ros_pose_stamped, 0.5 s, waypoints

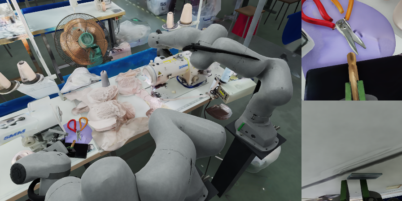R 575 -70 15, -55 34 -76, -53 -85 0, 18. L 380 627 25, 55 -43 -72, -62 -79 0, 9. Camera -270 553 877, 61 -37 -70, -53 -85 0
right_pose: {position: {x: 0.5752, y: -0.0703, z: 0.0149}, orientation: {x: -0.902, y: 0.259, z: 0.334, w: 0.094}}
right_gripper: {position: 0.0184}
left_pose: {position: {x: 0.3798, y: 0.6270, z: 0.0254}, orientation: {x: 0.876, y: -0.302, z: 0.355, w: 0.124}}
left_gripper: {position: 0.0094}

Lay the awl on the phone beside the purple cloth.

right_pose: {position: {x: 0.5816, y: -0.0697, z: 0.0333}, orientation: {x: -0.918, y: 0.263, z: 0.285, w: 0.080}}
right_gripper: {position: 0.0189}
left_pose: {position: {x: 0.3798, y: 0.6271, z: 0.0254}, orientation: {x: 0.876, y: -0.301, z: 0.355, w: 0.123}}
left_gripper: {position: 0.0253}
